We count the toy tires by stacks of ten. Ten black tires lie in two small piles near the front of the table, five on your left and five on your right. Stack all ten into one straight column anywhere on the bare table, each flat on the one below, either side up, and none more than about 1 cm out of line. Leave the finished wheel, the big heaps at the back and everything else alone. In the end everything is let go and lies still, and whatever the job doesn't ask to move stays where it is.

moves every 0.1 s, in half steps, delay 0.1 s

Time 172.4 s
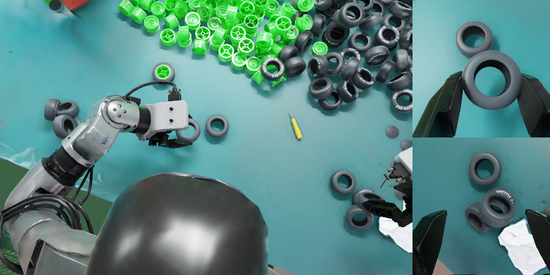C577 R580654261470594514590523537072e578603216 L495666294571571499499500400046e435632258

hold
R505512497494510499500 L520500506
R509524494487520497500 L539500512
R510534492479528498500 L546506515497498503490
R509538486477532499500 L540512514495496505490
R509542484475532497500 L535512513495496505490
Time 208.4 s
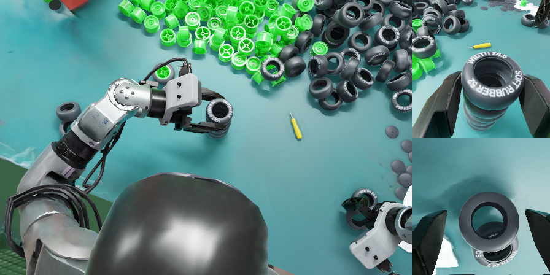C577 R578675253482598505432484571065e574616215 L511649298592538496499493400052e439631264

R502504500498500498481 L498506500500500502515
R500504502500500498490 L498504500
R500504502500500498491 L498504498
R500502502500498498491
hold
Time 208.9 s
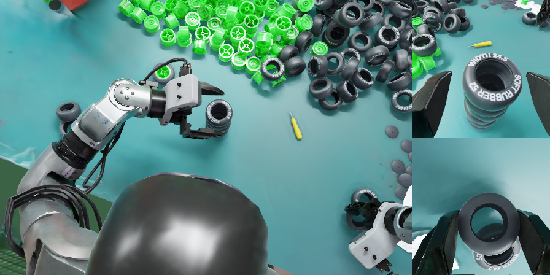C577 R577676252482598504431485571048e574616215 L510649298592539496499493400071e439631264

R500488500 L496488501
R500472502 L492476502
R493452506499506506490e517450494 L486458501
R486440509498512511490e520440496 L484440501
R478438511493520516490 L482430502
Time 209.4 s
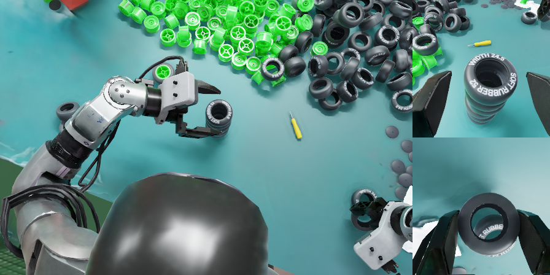C577 R579672252484599503431487571048e576613215 L509647298592540497499493400071e438630264

R471442516492528522490 L482426502
R478462513496522517490 L488448501
R485484505498512511490 L496474499
R492496502501504506490 L500488500
R498496502 L500492500
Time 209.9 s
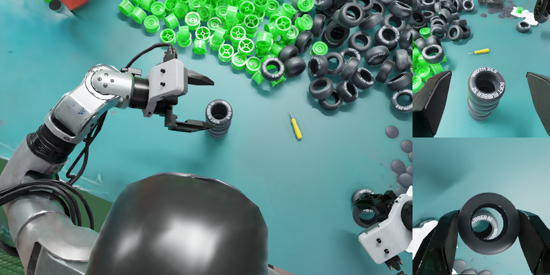C577 R575662254475597501443484581048e578603215 L505637299592539496499493400071e435625266

L500492500
L500492502
L498494502
L498496502
hold
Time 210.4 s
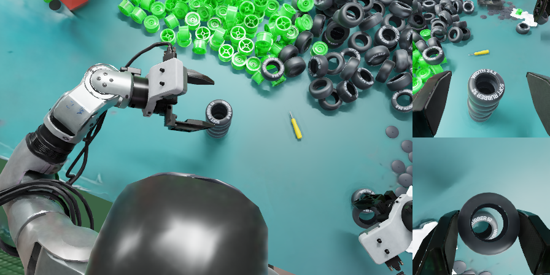C577 R575662254474597501443484581048e578603215 L505636299592539496499494400071e434625265

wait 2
R482488512497506503490 L470504502497490503500
R466478522493512508490 L440508505491480506500
R467482517495510507490 L453504502493484504500
R461482520494514509490 L454500504494484501500
R454476526492518510490 L440506507493478504500
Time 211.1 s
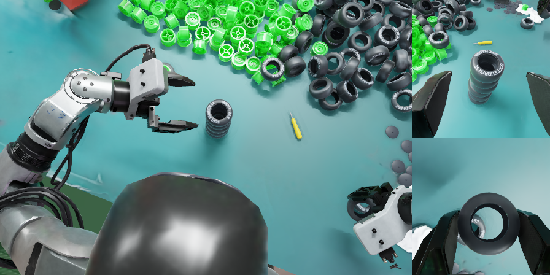C577 R571659257471596501449484584048e579600217 L497637299591541502507489401071e430623261

R445472530490520512490 L424512508489474506500
R441472531491522514490 L424506510491474506500
R439472531489522515490 L422508510489474506500
R441472531488522513490 L423510512489472506500
R443474529488522513490e501490524 L421512511489472506500
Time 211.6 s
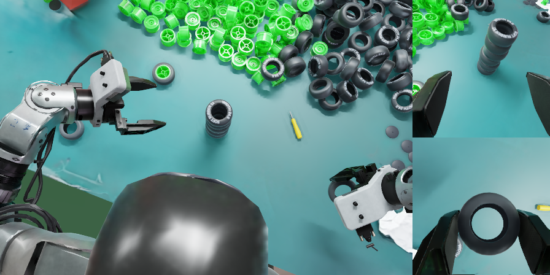C577 R560652265464593500463485592048e579598220 L481640300587548515527481406071e423619252

R442476527486522513490e501492526 L419516511489472506500
R444480526486522513490 L419516511490472508500
R440482527486522513490 L419518511490472508500
R440484525486522513490 L418522509490472508500e495498475
R442484527486522511490 L418526507488474509500e497502478
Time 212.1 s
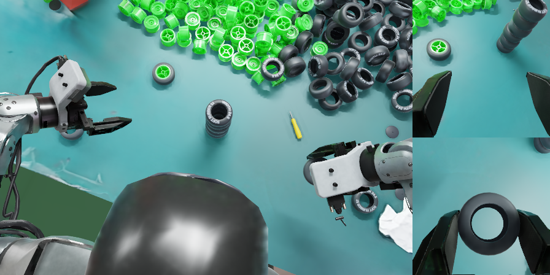C577 R547646273455589501479488597048e579599227 L464644301580553528546474415071e420616245

R445486528486522511490 L414532508488472511500
R443486530486522511490e492512549 L411536507486472513500
R443490530486522511490e490508551 L415538504486472511500
R443494530486522511490 L417538503486472511500
R443498529488522511490 L417540503486472511500
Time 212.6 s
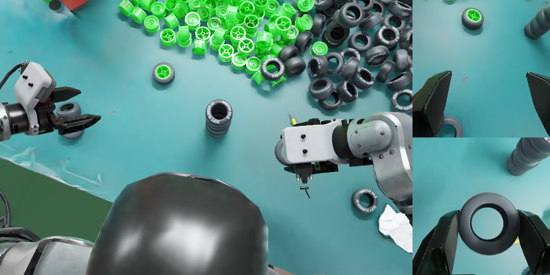C577 R534641280447585501495496600048e578602237 L447650303570560537563470429071e420616242

R449496529490520508490 L422540500486474511500
R466496522493514506490 L442532498490482510500
R472496520495512503490 L454528495491486508500
R476496521497512503490 L458526497491488508500
R474496520499510504490 L458524497491488508500
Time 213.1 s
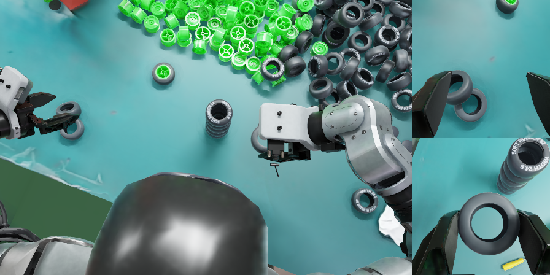C577 R524640285442581502507503600048e574605246 L435655304561566544575469441071e420616242

R479496519498508502490 L464522495491490508500
R481494516500506502490 L470520494493492508500
R485494515 L474518495493494506500
R486496513502504502490 L476516495493494506500
R484494514502504502490 L476516493493494506500
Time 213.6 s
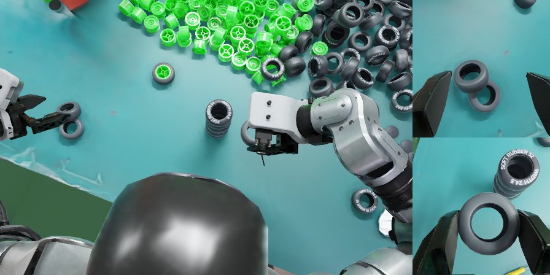C577 R521640287440580503512506599048e572607250 L430658305557568545579469447071e420616243

R484494514500504502490 L476516493493494506500
R488494511 L478514494493496506500
R491496508 L484512493495498505500
R495496507 L488510492495500505500
R495494507 L492510491
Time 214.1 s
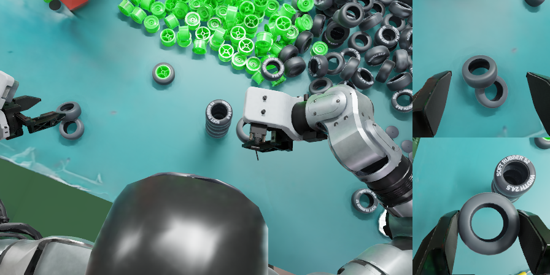C577 R519640289439580503515508599048e571607251 L427659305555570546581468451071e420616244

R495494507 L492510491497500505500
R493494506 L492508491
R497496505 L492508491
R499498504 L495506495
L498502498
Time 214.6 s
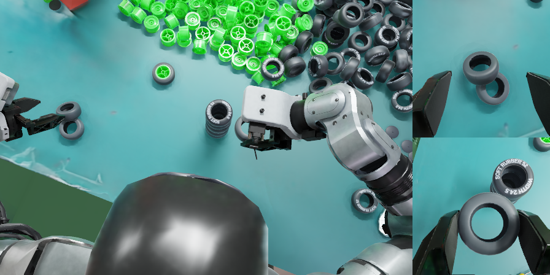C577 R518639289439579503515507599048e571607252 L426660304554571545581469451071e420616243

hold
hold
hold
hold
R484502514 L503510503495488503500
R469504525502500502490 L508520507491478506500
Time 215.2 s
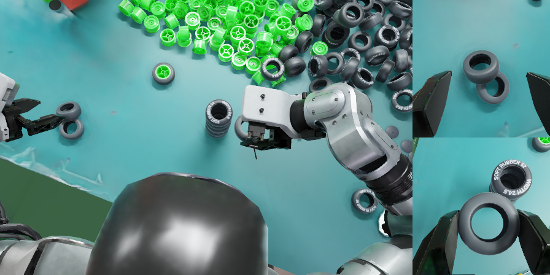C577 R517639290439579504514506599048e570607253 L426661304553572545582470451071e420617243

R462506533 L514526507487470505500
R466510534 L516526509489468504500
R470510533 L517526511489470504500
R474510530500504500490 L517526511489474504500
R481514525 L516530509492484502500
